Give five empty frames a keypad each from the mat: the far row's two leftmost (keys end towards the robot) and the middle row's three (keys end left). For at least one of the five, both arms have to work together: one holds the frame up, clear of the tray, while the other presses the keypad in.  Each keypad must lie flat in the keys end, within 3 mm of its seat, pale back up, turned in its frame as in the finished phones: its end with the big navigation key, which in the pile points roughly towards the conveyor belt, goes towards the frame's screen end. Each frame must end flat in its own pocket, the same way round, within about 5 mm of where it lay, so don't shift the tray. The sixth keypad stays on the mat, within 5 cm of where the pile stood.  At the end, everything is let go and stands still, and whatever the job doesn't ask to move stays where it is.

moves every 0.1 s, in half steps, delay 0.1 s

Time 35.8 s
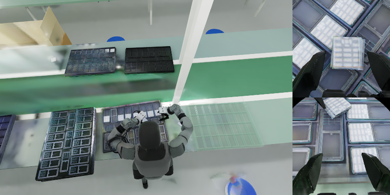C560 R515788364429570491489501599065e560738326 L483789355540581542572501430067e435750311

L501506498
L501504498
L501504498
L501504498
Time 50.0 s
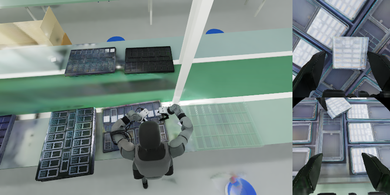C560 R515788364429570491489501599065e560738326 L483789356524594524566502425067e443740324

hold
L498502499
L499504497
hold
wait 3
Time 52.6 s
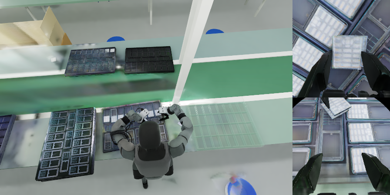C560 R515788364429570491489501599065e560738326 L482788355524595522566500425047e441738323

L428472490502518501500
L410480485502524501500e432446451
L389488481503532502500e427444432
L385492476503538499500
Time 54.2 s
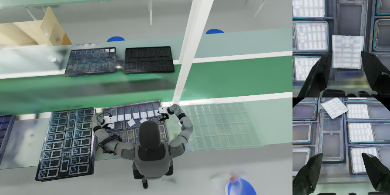C560 R515788364429570491489501599065e560738326 L415789345535593505513500401047e425733306

L483504489
L491504492
L493502493
L493502493
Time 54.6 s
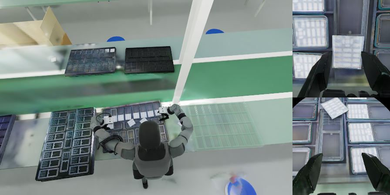C560 R515788364429570491489501599065e560738326 L414789345535594505513501401047e426735308

L488502492
L488502492
L492502495
L498502496
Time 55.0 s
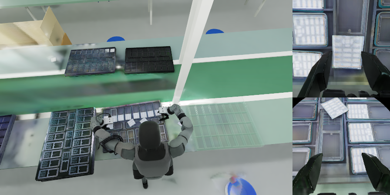C560 R515788364429570491489501599065e560738326 L413789344534594505514501401047e426735308

L498502496
hold
hold
hold
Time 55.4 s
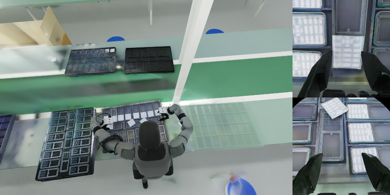C560 R515788364429570491489501599065e560738326 L413790344534594505514500401047e426735307

L501502498502500501500
L502504497503500502500
L504504498
L506504499
hold
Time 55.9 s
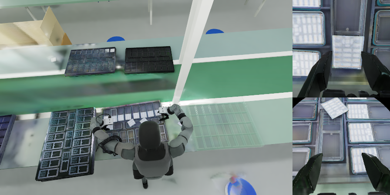C560 R515788364429570491489501599065e560738326 L413790343533594506514501401047e425734305

hold
hold
hold
L498500499502500501514
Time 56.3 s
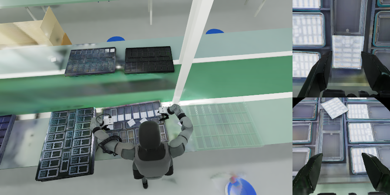C560 R515788364429570491489501599065e560738326 L413790343533594506514501401047e424734305

L498500499502500501510
L500500500500500500505
hold
hold
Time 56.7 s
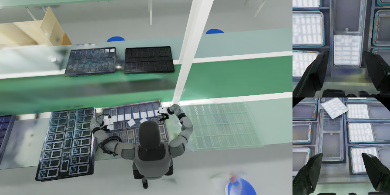C560 R515788364429570491489501599065e560738326 L413790343533594506514502401057e424733305

hold
L502494504
L503488502
L517476504503496499500
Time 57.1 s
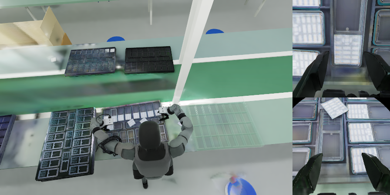C560 R515788364429570491489501599065e560738326 L413790343533594506514502401057e424732304

L530466505503490499500
L571472512505484496500
L601482517504478493500
L626490519507470493500
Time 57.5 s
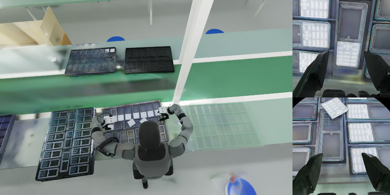C560 R515788364429570491489501599065e560738326 L421784345532594513524506403057e421725299

L638494522507464493500
L637498519507462493500
L628500518506464494500
L607506512505470496500
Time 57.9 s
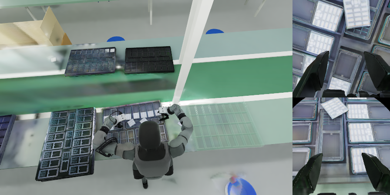C560 R515788364429570491489501599065e560738326 L441783349531592525542510410057e421722298

L584508509504476498500
L555512507503484499500e510536525
L538514508504490498500e508534517
L518506509506494499500
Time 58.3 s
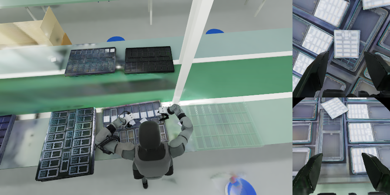C560 R515788364429570491489501599065e560738326 L456787350529591529554510417057e423727304

L510498511506498499500
L507498504
L506498502
L505496503
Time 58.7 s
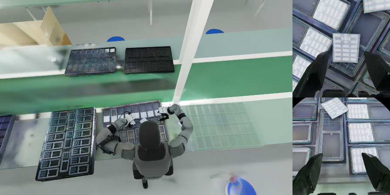C560 R515788364429570491489501599065e560738326 L457788350528591531556511418057e424729305

L505496503
L505496503
L505496503
L503498502
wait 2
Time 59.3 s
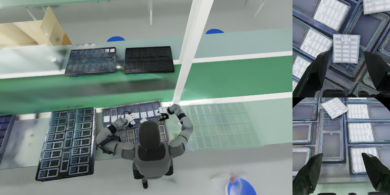C560 R515788364429570491489501599065e560738326 L457787351528590532556511418057e424729305

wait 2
L502502501
L502504501503500499500
L501506503
L498506503503500502500
L497506505
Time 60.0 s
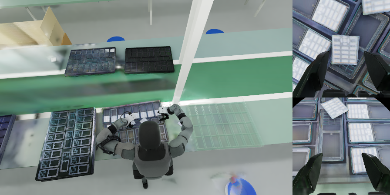C560 R515788364429570491489501599065e560738326 L458788351529590532556511418057e424730305

L496508502503502502500
L496510502
L494510501
L493510503502500501500
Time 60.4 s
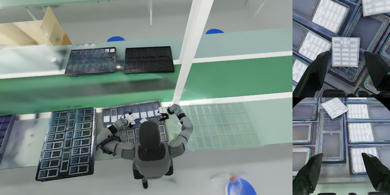C560 R515788364429570491489501599065e560738326 L458789351530589534555513417057e424731305

L496510500
L497510501
L497510501
L496510500
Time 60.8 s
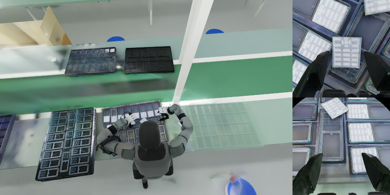C560 R515788364429570491489501599065e560738326 L458790352530589535555514417057e424731304

L496510500
L496510500
L496508500
L494506498
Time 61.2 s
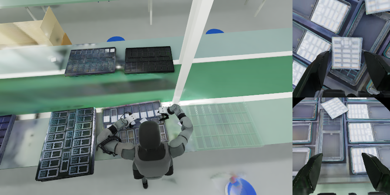C560 R515788364429570491489501599065e560738326 L458791352530589535555514417057e424732305

L496504500
L496504500
L494504498
L495504497
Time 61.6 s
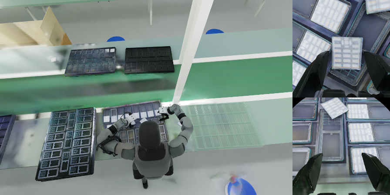C560 R515788364429570491489501599065e560738326 L458791352530589535555514418057e424732305

L497502498
hold
hold
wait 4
L500500500502500501484
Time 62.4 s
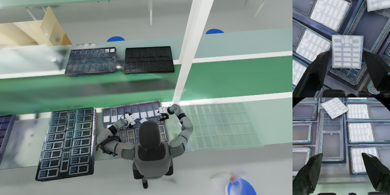C560 R515788364429570491489501599065e560738326 L457792352529589534555514418057e424732304

L500500500502500501484
L500500500502500501492
L503500499500502500495
L502500501500502500495
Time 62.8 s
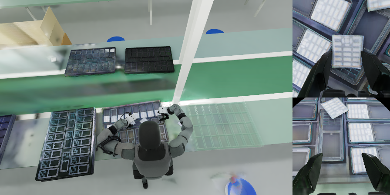C560 R515788364429570491489501599065e560738326 L457792352529589535555515418046e424732304

L500500500500500500495
L500500500500500500505
hold
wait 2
R500500500500500500460 L503496499
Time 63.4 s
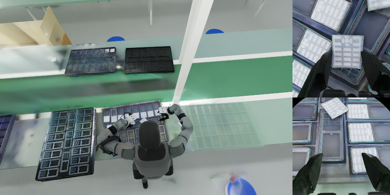C560 R515788364429570491489501599065e560738326 L457792352529589535554515417046e424732304

R500500500500500500460 L500492500
R500500500500500500460 L499484497497508501500
R500500500500500500476 L498476496496514500500
R496500500500500500488 L493480493490528501500
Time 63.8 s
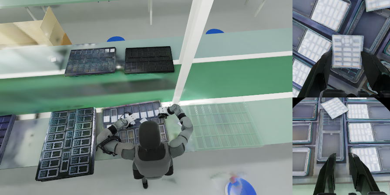C560 R515788364429570491489501599016e560738326 L457790351530589533553514416046e424731304

R488500500 L490488489486536503500
R472504496 L488496490486542503500
R457506496499498497500 L481500488485542505500
R447510494 L485504490488538504500
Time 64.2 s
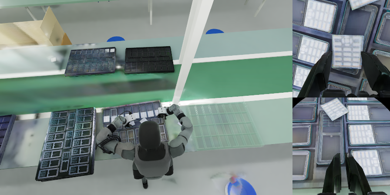C560 R511789363429570490489502599007e558738326 L456788349536592516530505405046e424729305

R446514496 L488508492491532503500
R459516497 L492512495493522503500
R472516499499498497500 L494512498496514502500
R487512501 L496510502499508502500
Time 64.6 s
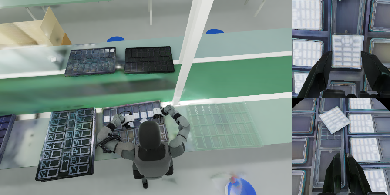C560 R503791362430570489487503599007e555740328 L454789348536593506515500401046e424729307

R498508503 L498506503
R501502503 L499504502
hold
hold
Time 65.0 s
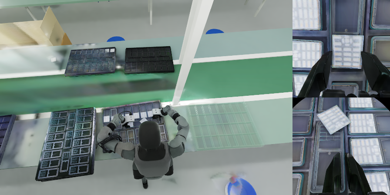C560 R503793362430571489488504599007e554740328 L454790349536593505513500401046e425730307

hold
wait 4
L499500502
L498502503503500499500
L498502503
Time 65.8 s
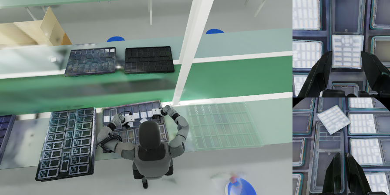C560 R502792362431571489487503599007e553740328 L454790349536593505513500401046e425730307

hold
L498500503
hold
hold
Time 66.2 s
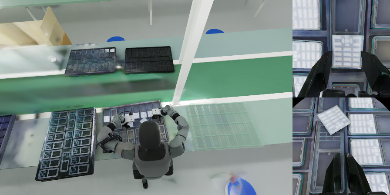C560 R502792362431571489487503599007e553740328 L454791349536593506513501401046e425730307

hold
hold
L499498502502500501516
L499498502500500500516
L500500500500500500510
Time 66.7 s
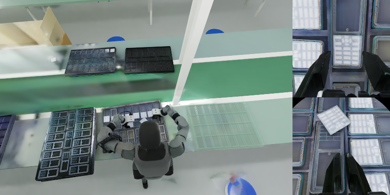C560 R502792362431571489487503599007e553740328 L454791349536593506513501401056e425730307

hold
hold
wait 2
R501502503502500501500 L500494500
R500502504503500502500 L500490500
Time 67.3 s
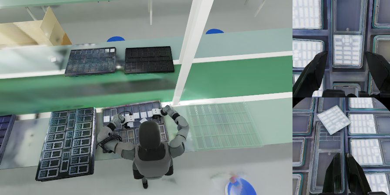C560 R502792362430571489487503599007e553740328 L453791349536593506513501401062e425730307

R502504504 L509474504501494498500
R503504502 L520460506503488495500
R502504501 L553462510506472487500
R503506499 L580470516507456481500
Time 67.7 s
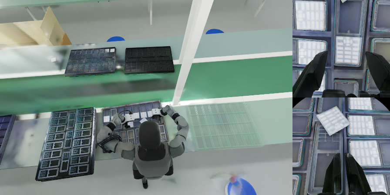C560 R502792363430571490486501599007e553740328 L456786350537592511521504402062e425730308

R504508500 L605484518506444475500
R504508500 L612494518507438474500
R502506501 L597504512505444477500
R501506498 L578504512505452482500e537576517
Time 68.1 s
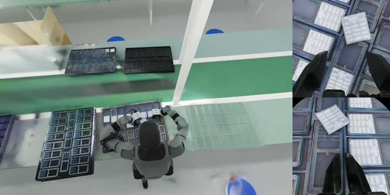C560 R502793363430571490487501599007e553741328 L476786353543585530553503415062e429736311

R501506498 L552508512504468486500e531564508
R501504498 L533510512505476492500
R503504499 L510508514507486497500
R501504498 L511508505502496497500
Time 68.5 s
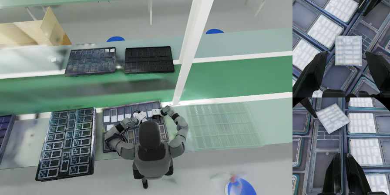C560 R502794363430571490487501599007e552741328 L483788354542582538566501425062e433745313

R501504498 L505508503
L504512500
L504514498
L506512499
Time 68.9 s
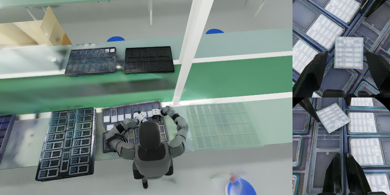C560 R502794363430571490487501599007e552741328 L483790355543581540567501426062e433746312

L507508497
L505504496
L505502496
L505500496
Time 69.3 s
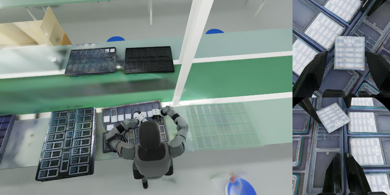C560 R502794363430571490487501599007e552741328 L483791355543581540567501426062e433747312

L505502496
L505502496
L504500498
L504500498
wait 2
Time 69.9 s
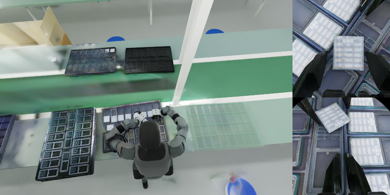C560 R502794363430571490487501599007e552741328 L484792354543581539567501426062e434747312

hold
hold
L500500500500500500479
L500500500500500500479
L500500500500500500489
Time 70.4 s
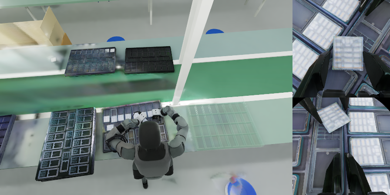C560 R502794363430571490487501599007e552741328 L484792354543581539567501425046e434747312

L500500500500498500495
L500500500500498500495
L500500500500500500495
L499498502500500500505
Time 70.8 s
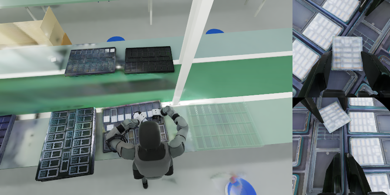C560 R502794363430571490487501599007e552741328 L484792354543581540567501425046e434747312

hold
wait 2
R501500503500502500494 L499492502
R501500503500500500494 L499486502
L502474501500502500500
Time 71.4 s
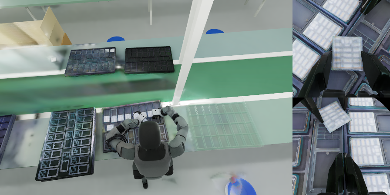C560 R502794363430571490487501599001e552741328 L484791354543581540567501426046e434747312

L504464500500506500500
R499498502 L508462498500514500500
R498498503 L512464496500522500500
R499496502 L518470495498536499500
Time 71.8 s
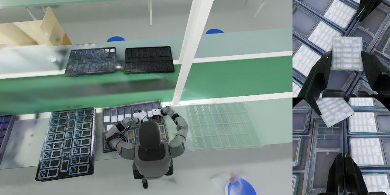C560 R502794363430571490487502599000e552741328 L485784355546581536561501421046e434743315

R499492502 L520476494499544502500
R499488502 L522484495499552502500
R499486502 L527486496499558502500
R497480501 L521502497501554503500
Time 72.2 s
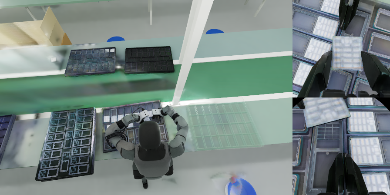C560 R503794363431571490487502599000e553741328 L489780354555581522538500408046e435738318

R497476501 L518514497501548503500
R494470501 L510518499501530503500
R493466500 L502512504502514501500
R493466500 L498506503
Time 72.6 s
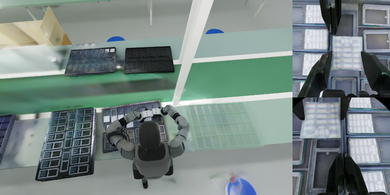C560 R503791363431572490487502599000e554739328 L492781354558581508514499401046e437736321

R493468500
R494474501
R494478501
R494484501
